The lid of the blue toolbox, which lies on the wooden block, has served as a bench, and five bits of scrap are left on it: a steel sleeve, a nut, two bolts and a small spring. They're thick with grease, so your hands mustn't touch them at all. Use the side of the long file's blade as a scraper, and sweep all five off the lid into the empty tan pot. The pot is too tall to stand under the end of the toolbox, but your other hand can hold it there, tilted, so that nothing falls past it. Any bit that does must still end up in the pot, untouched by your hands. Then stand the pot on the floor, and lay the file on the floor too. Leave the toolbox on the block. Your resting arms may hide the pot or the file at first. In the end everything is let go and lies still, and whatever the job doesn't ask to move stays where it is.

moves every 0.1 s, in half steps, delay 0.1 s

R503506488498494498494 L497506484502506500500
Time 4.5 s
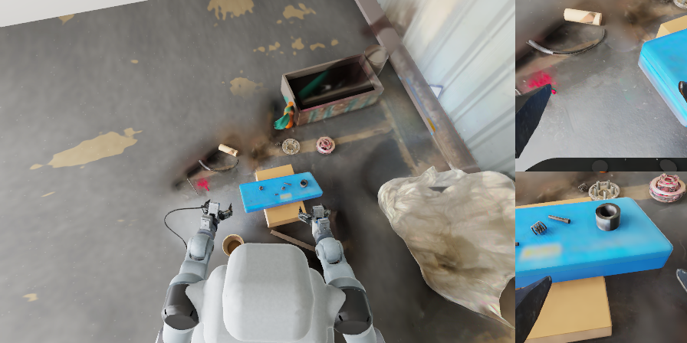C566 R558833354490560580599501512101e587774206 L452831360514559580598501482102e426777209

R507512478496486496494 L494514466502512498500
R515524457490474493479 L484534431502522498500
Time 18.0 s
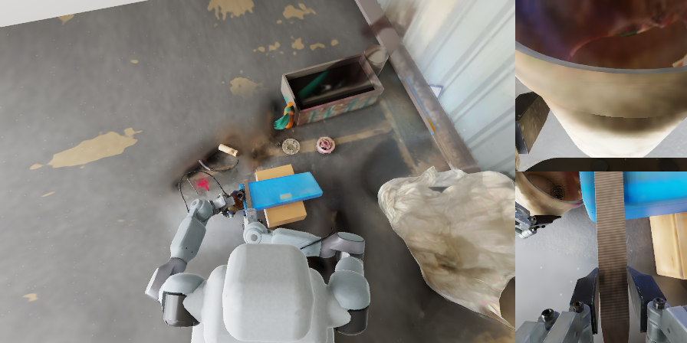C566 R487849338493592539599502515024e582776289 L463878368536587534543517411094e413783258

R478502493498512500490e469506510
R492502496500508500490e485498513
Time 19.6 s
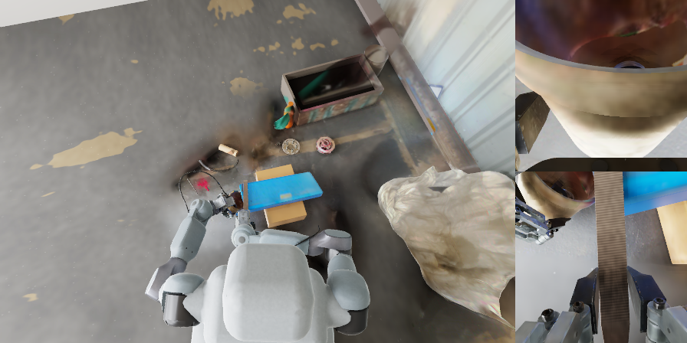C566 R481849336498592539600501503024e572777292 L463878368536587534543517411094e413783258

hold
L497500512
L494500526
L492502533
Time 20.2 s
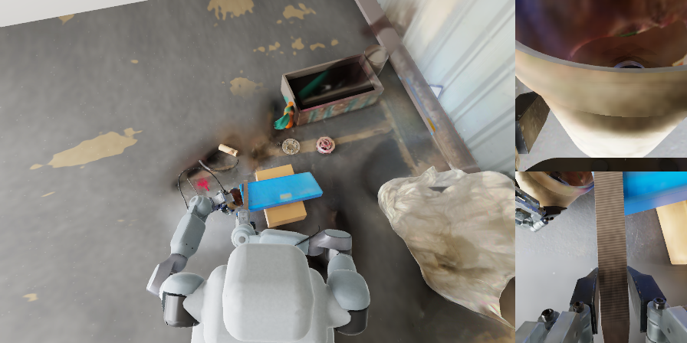C566 R481849336498592539600501502024e572776292 L461877373536587534543517411094e414783262

Re505484524 L495504516
L497504512
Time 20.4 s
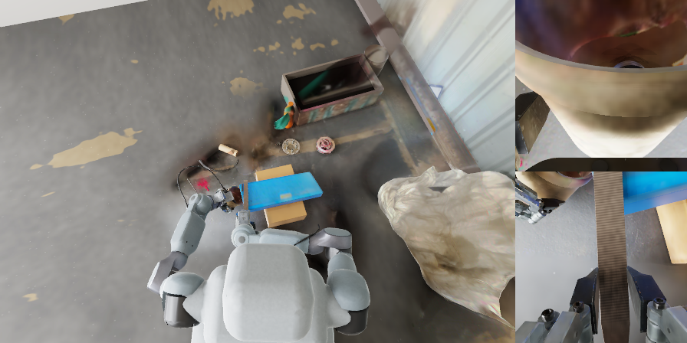C566 R481849336498592539600501502024e572776294 L461877375536587534543517411094e414782264

R498500498500498502490 L499504512
L499504512
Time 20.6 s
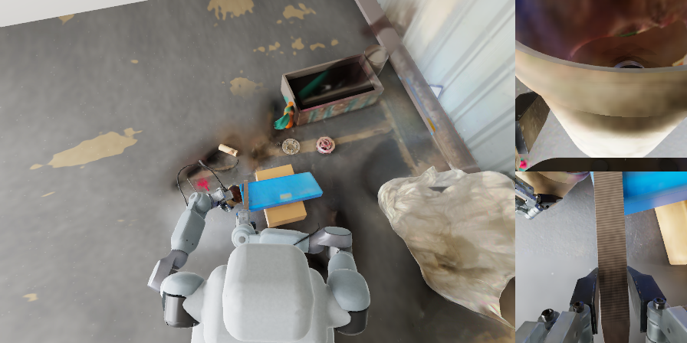C566 R481849337498592539600501502024e573775295 L461877377536587534543517411094e414782265

R498498498498496500490e503484522 L499504510
R496498498498494500490e506480528 L498504504
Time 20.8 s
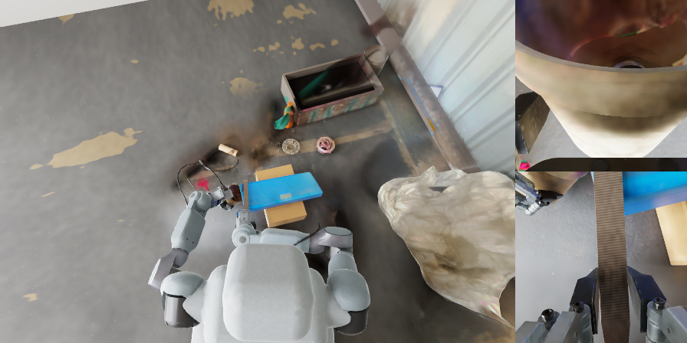C566 R481849336498592539600501503024e573774295 L460877378536587534543517411094e415782266

R496500498500492500490
R500500498500490500490 L500504498
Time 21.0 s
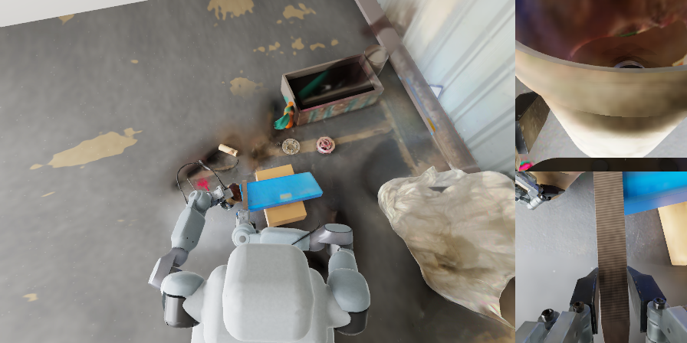C566 R481849336497592539600501505024e573773297 L460877378536587534543517411094e415782267

R498500498498490500490 L502502498
R498498498498490500490 L502502498
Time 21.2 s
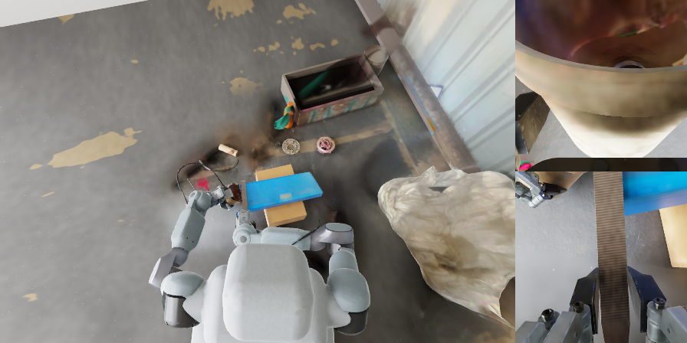C566 R481849336496592539600501508024e574772298 L460877378536587534543517411094e415782267

R498500496498490502490e509478523
R500500498500494500490e509482521
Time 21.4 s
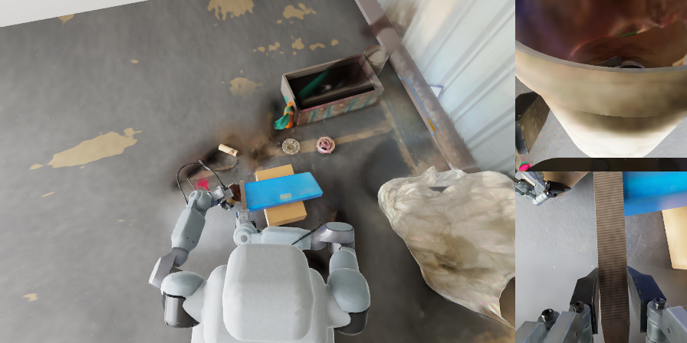C566 R480849336495592538599501511024e575771299 L460878378537587534543517411094e415782267

hold
hold
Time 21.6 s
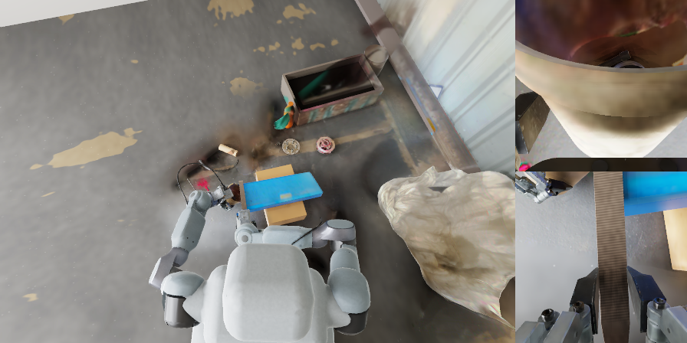C566 R480849336494592538599501513024e576770300 L460878378537587534543517411094e415782267

hold
hold
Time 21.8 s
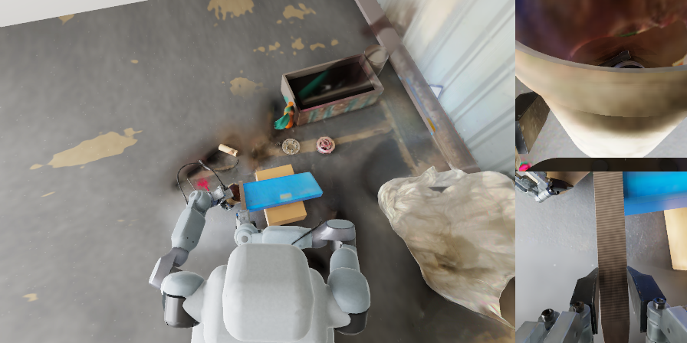C566 R480849336494592538599501513024e575770301 L460878378537587534543517411094e415782267

R514490495502498502490 L492498498
R525482490504494502490 L486498497
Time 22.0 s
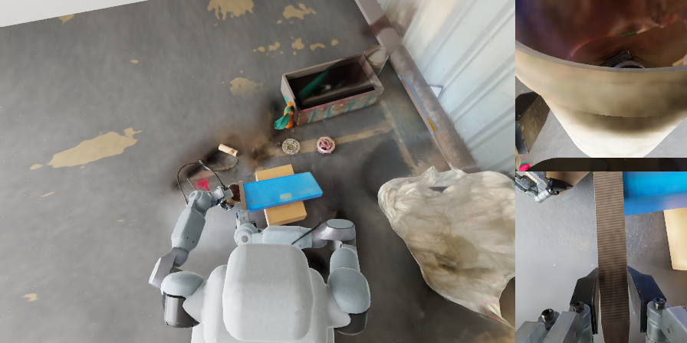C566 R481849336494592538599501514024e576769301 L460878378537587534543517411094e415782267

R551468481508486502490 L474494496502498498490
R567458474510480503490 L467492492
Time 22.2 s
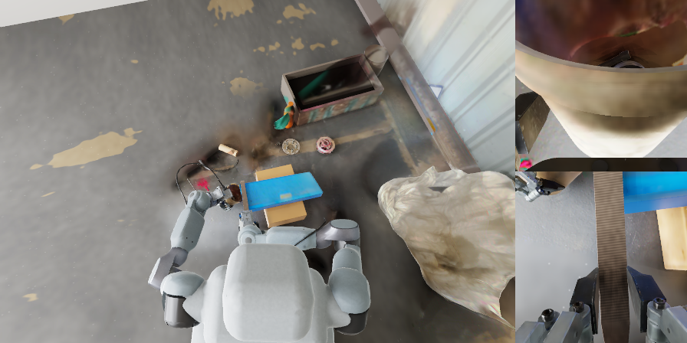C566 R485847335493591540599501516024e581768300 L459877378537587534543517411094e414782267

R588474463506472504490 L459492490504496496490
R594490456504466504490 L459490490504496494490
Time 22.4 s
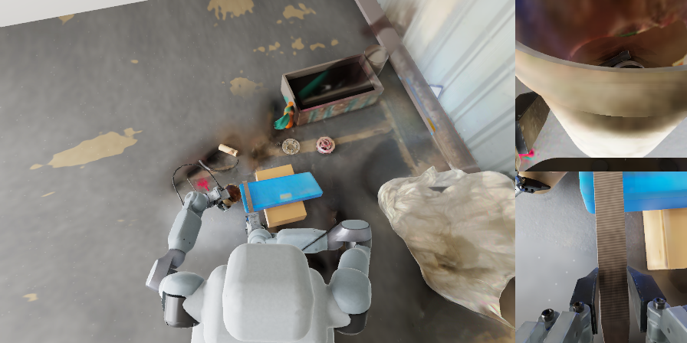C566 R492844332489590542597501524024e592764298 L455877377537586535544517412094e412781265

R602504456502464502490 L459492490505492490490
R600508456500462500490 L464490494509490483490
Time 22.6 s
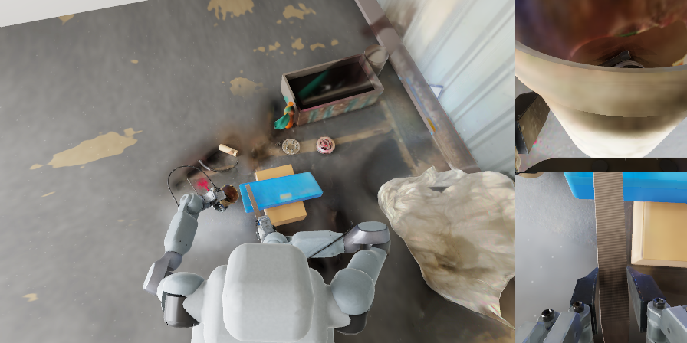C566 R502844328482589542593502536024e605757295 L452876376539584537546517413094e410781262

R602510458500462500490 L480496495511488479490
R604512458500464500490 L488504497509486477490
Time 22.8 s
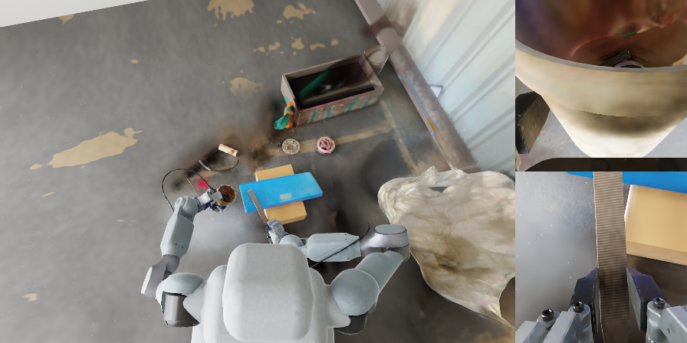C566 R512845324476589540587502549024e617748290 L449874376544580541550517415094e410781259

R606514458500464500490e586412425 L498506498509486477490
R606514458500464500490e573414422 L496506500509486477490
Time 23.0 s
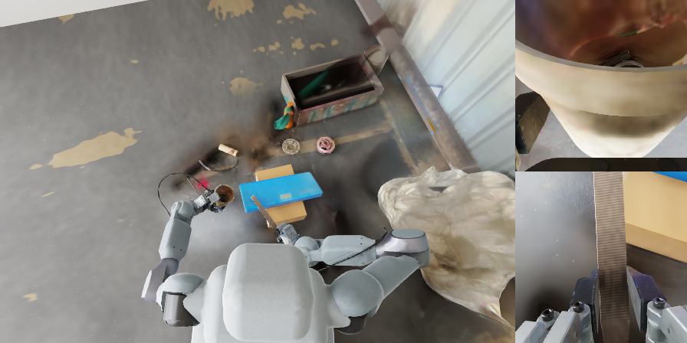C566 R522846320470588537580502560024e626739283 L449874376548575546555515418094e410782257

R608516460498466500490 L496504498509486475490
R610516461498466498490 L494506498509486475490
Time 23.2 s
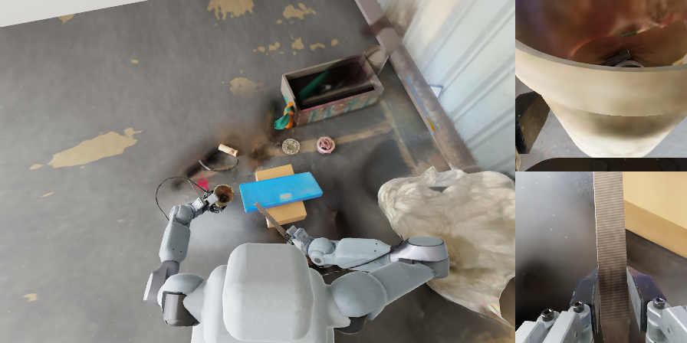C566 R532847315465588532570502571024e633730276 L450874377552569551560513421094e412783255

R612518467500466498490 L494508498509484477490
R610520465500468500490 L496508498509484477490
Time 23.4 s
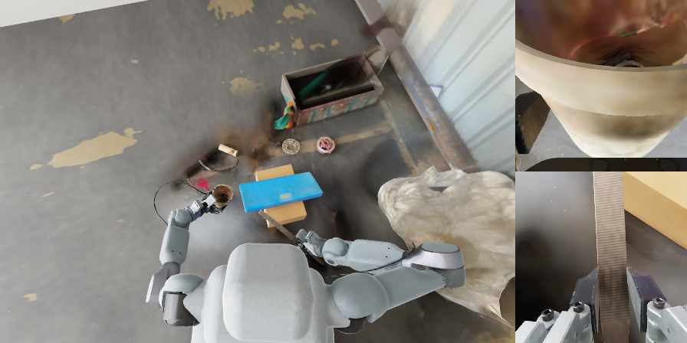C566 R543849311461588527560502580024e638723269 L449874377556562556564510424094e414783254

R600544470500472496490 L498506498509486477490
R593566472498474492490 L494506498507488478490
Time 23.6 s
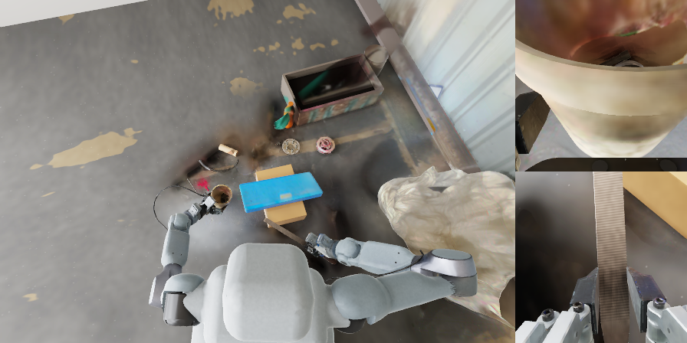C566 R553851307458588523550502587024e640718265 L450874377558555561569508428094e416784253

R559590482495484490490 L494506498507488482490
R536606492493494488490e478564535 L494504502507488484490
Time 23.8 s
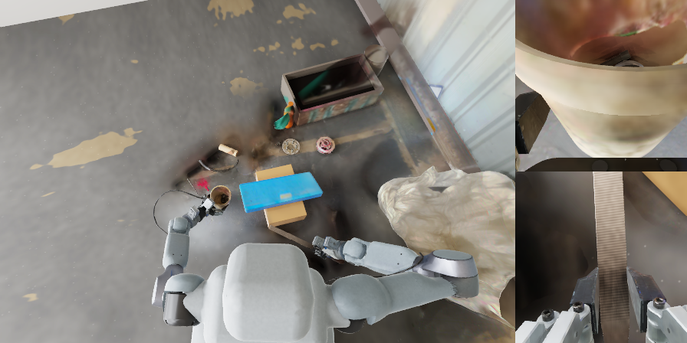C566 R560858305459589518542501591024e639719265 L450874377559549564572504431094e418785254

R512604495493498490490e472574538 L498510502505492488490
R510598497495500490490 L496518500502496492490
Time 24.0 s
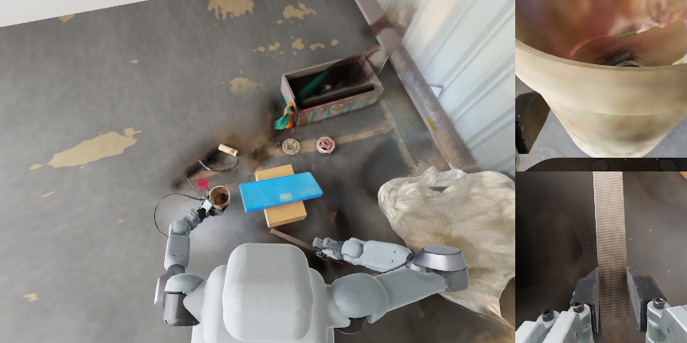C566 R562869304462591515540501592024e637725269 L450875377559544567574502433094e420786254

R508578500497500490490 L496518502
R506560500498502492490 L496518502
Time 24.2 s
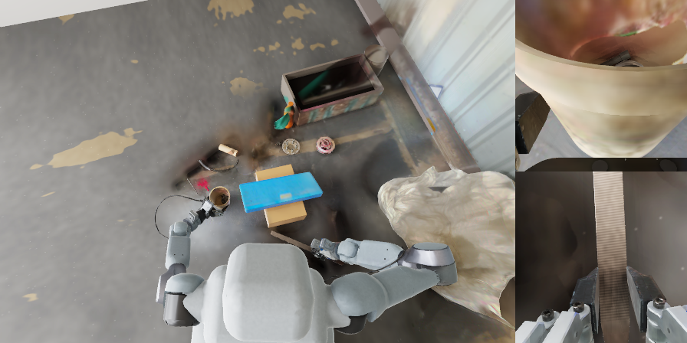C566 R563878304465592514540501592024e634731273 L450877377560543568575500434094e421786256

R506542500 L496516502
R504530500 L498512500
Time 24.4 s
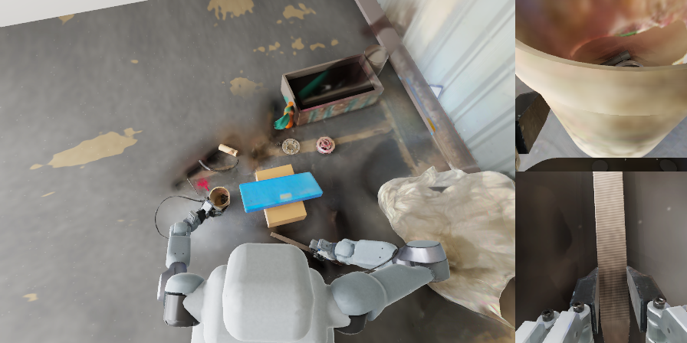C566 R563883304467593514540501591024e632735275 L449878377560542568575500434094e421786258

R504516500 L500506500
R504506502
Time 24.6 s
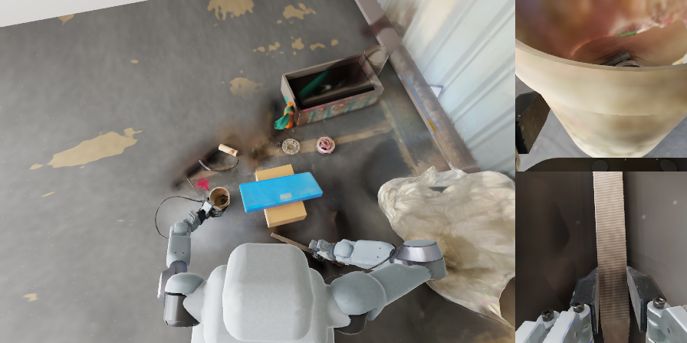C566 R563886304467593514540501591024e631737276 L449879377560543568575500434094e422786259

R502500500
hold
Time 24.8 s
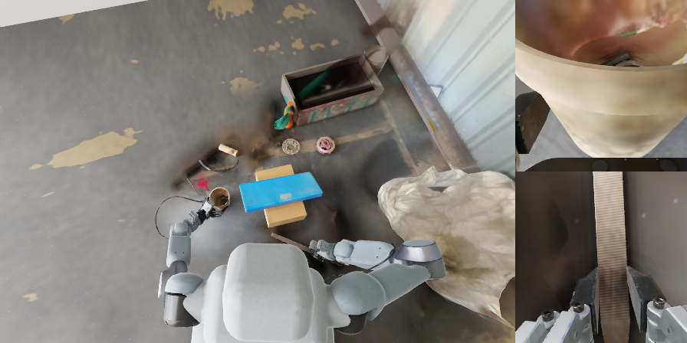C566 R563886304467593514541501591024e631737276 L449880377560543568575500434094e422786260

hold
hold
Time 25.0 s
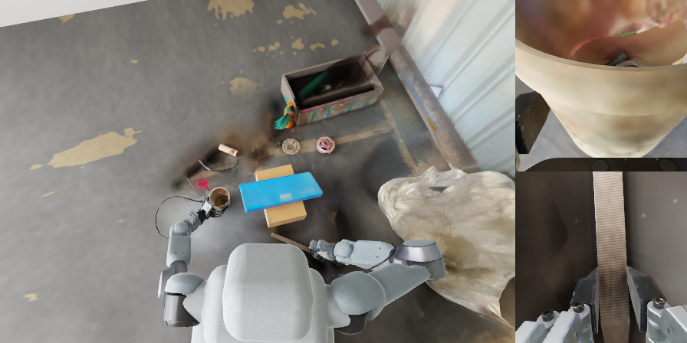C566 R563886304467593514541501591024e631737276 L449880377560543568575500434094e422786260

R502500500498500500514 L500498502502500500514
R500500500498500500514 L500500500500500500508
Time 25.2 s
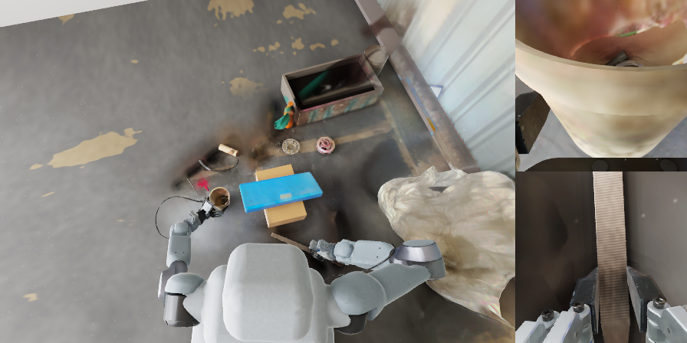C566 R563886304467593514541501591024e631737276 L449879377560542568575500434094e422786260

R502500502500500498512 L498500500500498500507
hold
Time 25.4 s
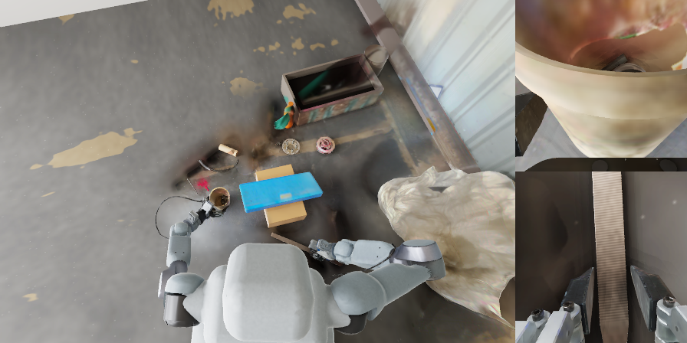C566 R563886304467593513541501591034e631737276 L449879378560542568575500434099e422786260

hold
hold
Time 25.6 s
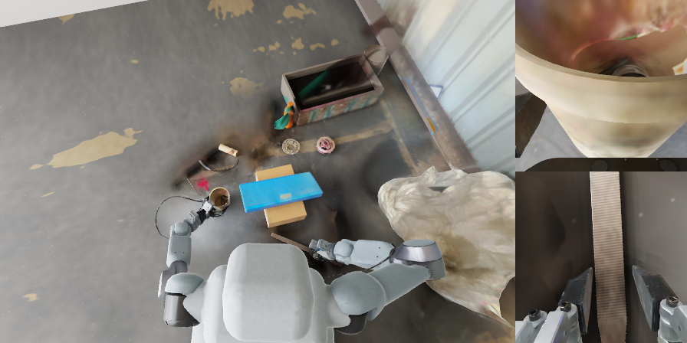C566 R564886304468594514541501591036e631737276 L449879378559542569575500434101e422786259

hold
R502488496500500500507 L489494487
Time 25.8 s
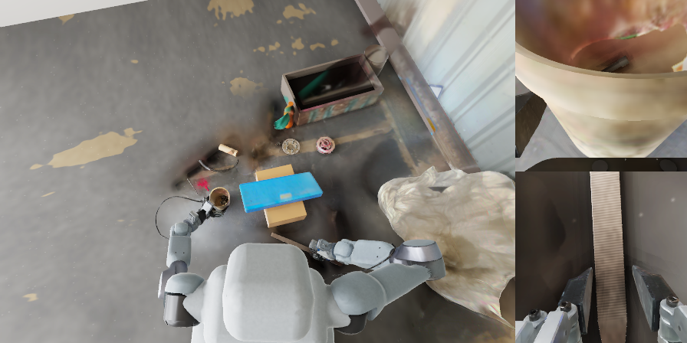C566 R564886304468594514541501591036e631737276 L449879377559542569575500434101e422786259

R506476496500500500507 L481486477
R518456493500500500522 L464476460
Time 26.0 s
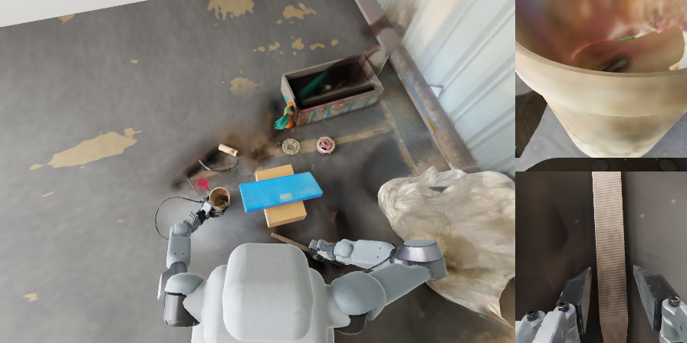C566 R564885304468594514541501591039e631736275 L448878376559542569576500435101e421786257

R521440491500500500518 L457466452
R523426489500500500534 L453448449
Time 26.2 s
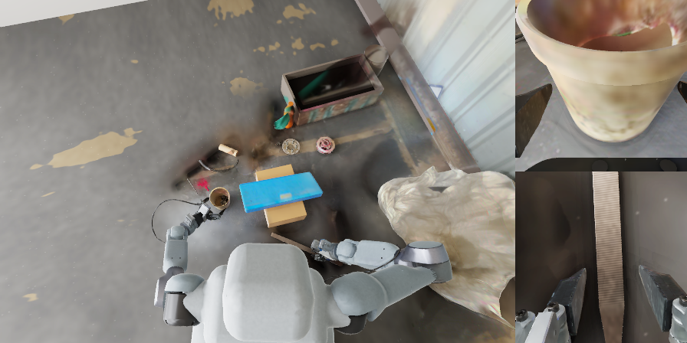C566 R566880303468594514541501591052e634732273 L444876372559542569576500435101e419785251

R519418487500500502525 L457432450
R517426489500500502531 L466422462
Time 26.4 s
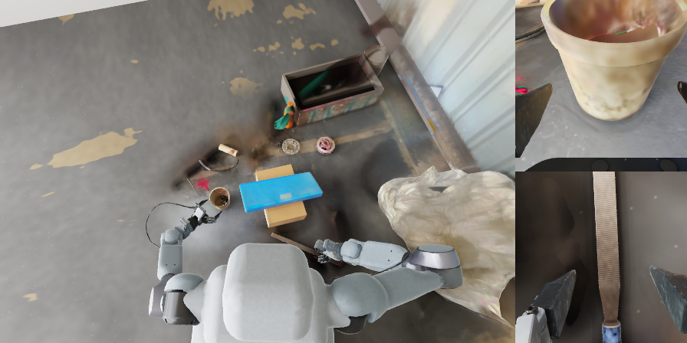C566 R569872302468594513541501591071e637726269 L440871367559542569576500435101e415784244

R515438491500500502519 L474422469
R508456494500500500518 L485440479
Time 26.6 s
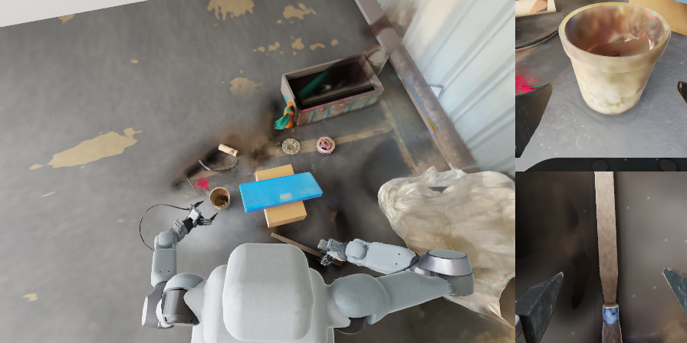C566 R571865301468594513541501591088e639720264 L436863363559542569576500435101e412781237

R508470496500500500509 L489458485
R500484498500500502505 L498480492
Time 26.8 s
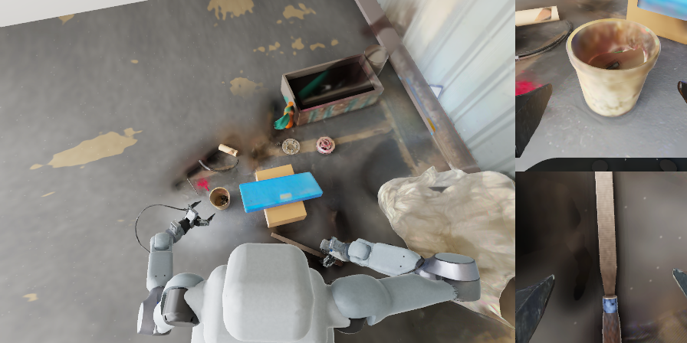C566 R572862300468594513541501591098e640717261 L434858361559542569576500435101e410779232

R502494502 L500494496
hold
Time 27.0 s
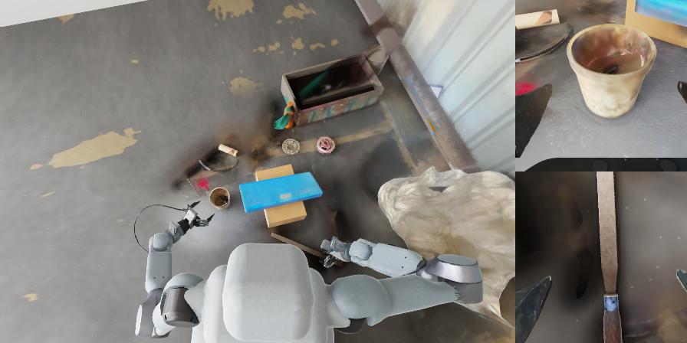C566 R572860300467594513541501591101e641716260 L434856360559542569576501435101e409779231

hold
hold
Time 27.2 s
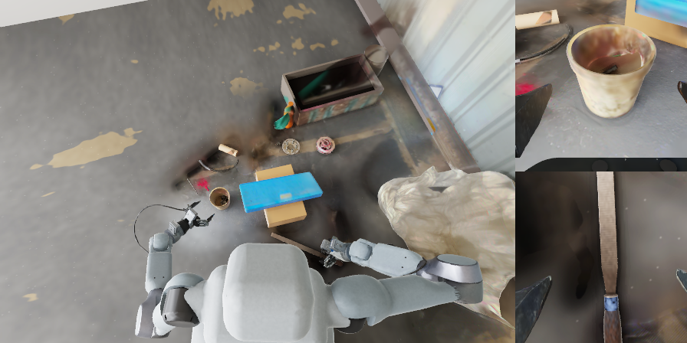C566 R572860300467594513541501591101e641716260 L434856360559542569576501435101e409779231

hold
hold
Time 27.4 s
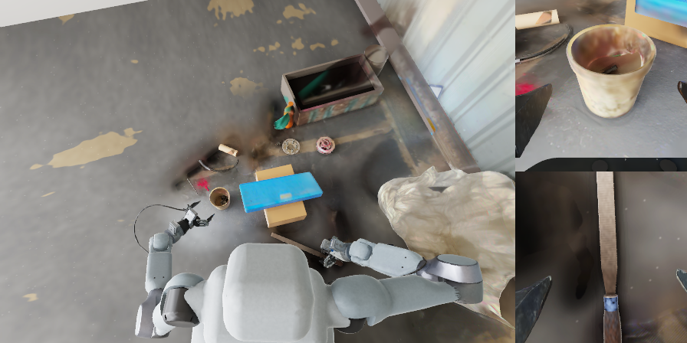C566 R572860300467593513541501591101e641716260 L434856360559542569576501435101e409779231

hold
hold
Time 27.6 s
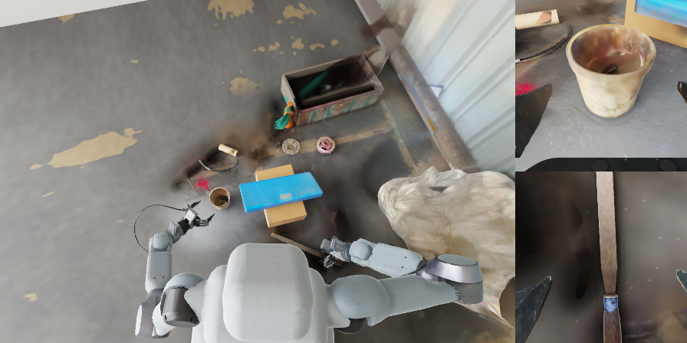C566 R572860300467593514541501591101e641716260 L434856360559542569576501435101e409779231

hold
hold
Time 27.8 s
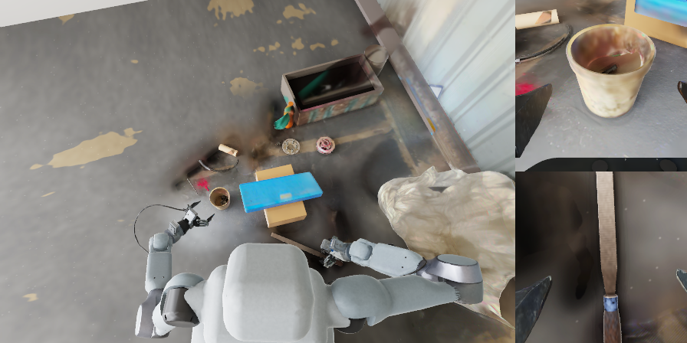C566 R572860300467593514541501591101e641716260 L434856360559542569576501435101e409779231

hold
hold
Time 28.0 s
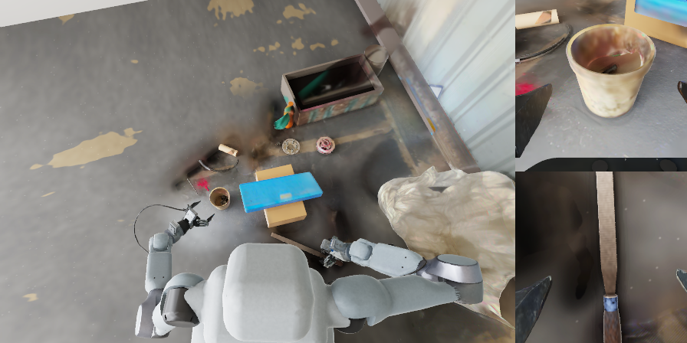C566 R572860300467593514541501591101e641716260 L434856360559542569576501435101e409779231

hold
hold
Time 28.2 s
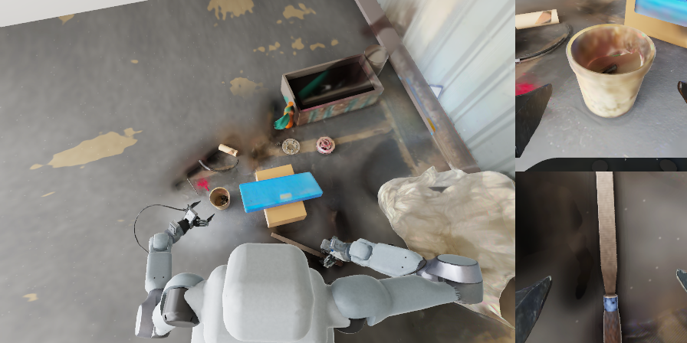C566 R572860300467593514541501591101e641716260 L434856360559542569576501435101e409779231

done
